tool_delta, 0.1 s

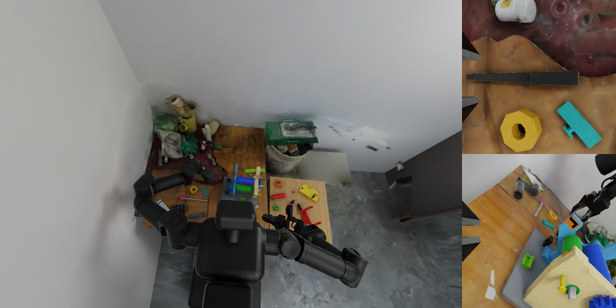R 239 1301 241, -84 39 37, 53 58 62, 12. L -246 1328 527, -21 97 7, -29 0 -96, 39. Camera 1424, 2 88 47, 100 -2 0

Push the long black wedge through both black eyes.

R500500500500500500499 L513499499500500500499
